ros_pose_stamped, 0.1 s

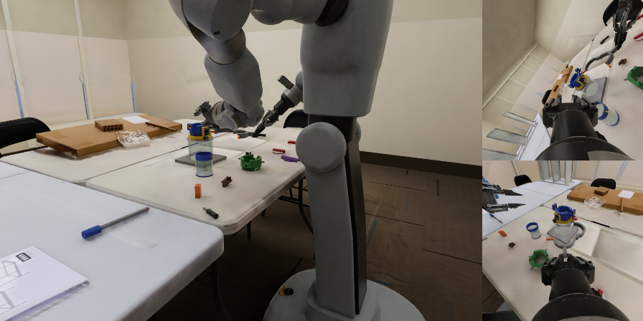R 330 -113 112, 59 38 -71, 54 -84 0, 12. L 410 143 202, 86 -47 -22, -43 -40 -81, 33. Camera -246 975 371, 49 -82 -29, -86 -51 0
right_pose: {position: {x: 0.3299, y: -0.1134, z: 0.1121}, orientation: {x: -0.888, y: -0.260, z: -0.365, w: 0.107}}
right_gripper: {position: 0.0119}
left_pose: {position: {x: 0.4099, y: 0.1432, z: 0.2022}, orientation: {x: -0.575, y: 0.527, z: -0.607, w: 0.149}}
left_gripper: {position: 0.0329}

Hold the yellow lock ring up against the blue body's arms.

right_pose: {position: {x: 0.3299, y: -0.1134, z: 0.1121}, orientation: {x: -0.887, y: -0.261, z: -0.366, w: 0.106}}
right_gripper: {position: 0.0000}
left_pose: {position: {x: 0.4154, y: 0.1400, z: 0.1917}, orientation: {x: -0.627, y: 0.504, z: -0.579, w: 0.132}}
left_gripper: {position: 0.0339}
